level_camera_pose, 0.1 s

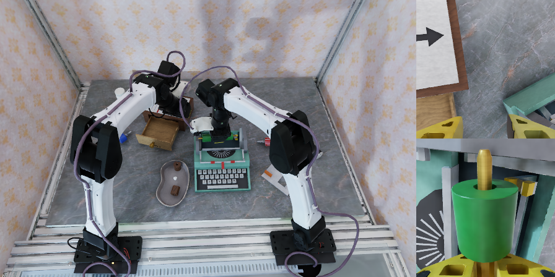R 43 755 512, -4 100 3, -14 -3 99, 9. L -87 716 597, 31 89 34, 91 -17 -39, 27. Camera 866, 1 83 56, 100 -1 0
R511689378496600503486497599009 L478679399531589534591483461027

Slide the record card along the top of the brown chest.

R513689376497600503479496598000 L478683412516585550595500469026
